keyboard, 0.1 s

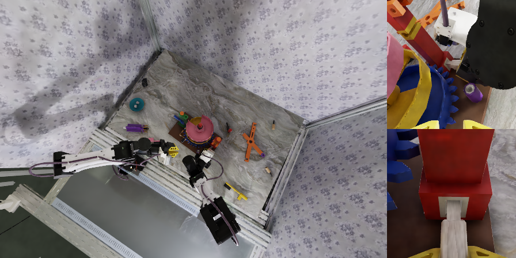R 93 913 70, 51 50 70, 81 -1 -58, 13. L -87 759 62, 92 40 -2, -21 43 -88, 12. Camera 942, 0 97 23, 100 0 0

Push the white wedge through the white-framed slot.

R> a2 f1 s2 z13 L> x1
